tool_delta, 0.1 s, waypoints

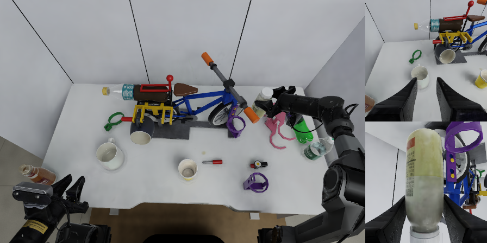R 283 619 441, -58 56 59, -69 6 -72, 52. L -296 557 134, 13 48 87, 99 0 -14, 29. Camera 850, -1 87 49, 100 1 0

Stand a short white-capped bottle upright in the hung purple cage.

R496525512496497496487 L500500500500500499501
